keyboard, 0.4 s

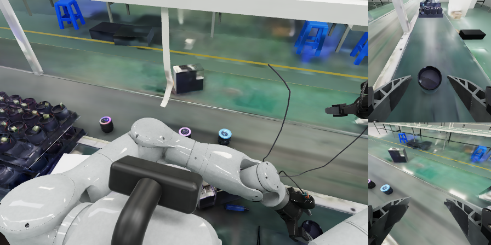R 537 489 593, -17 64 75, 97 0 23, 78. L 383 691 279, 73 65 -23, -30 0 -95, 78. Camera 774, 0 68 73, 100 0 0

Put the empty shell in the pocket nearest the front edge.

L> d5 f10 s1
